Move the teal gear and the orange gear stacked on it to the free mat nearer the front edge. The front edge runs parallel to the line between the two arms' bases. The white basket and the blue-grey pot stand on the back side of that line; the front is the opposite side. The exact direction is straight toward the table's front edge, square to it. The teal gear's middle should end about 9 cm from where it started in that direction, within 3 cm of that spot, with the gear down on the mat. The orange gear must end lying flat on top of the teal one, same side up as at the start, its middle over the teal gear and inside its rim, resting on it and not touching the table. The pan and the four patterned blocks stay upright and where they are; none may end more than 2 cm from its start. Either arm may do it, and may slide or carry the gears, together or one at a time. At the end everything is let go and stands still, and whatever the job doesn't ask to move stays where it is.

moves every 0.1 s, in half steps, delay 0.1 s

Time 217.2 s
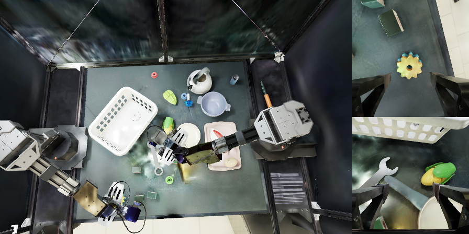C572 R486732298459581542446515417063 L436738236500600503532497595062

L508492499
L504496501
L504498503
hold
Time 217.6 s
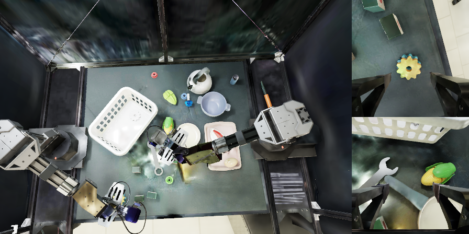C572 R486732298459581542446515417063 L436737236501600502532498595062

hold
hold
hold
hold
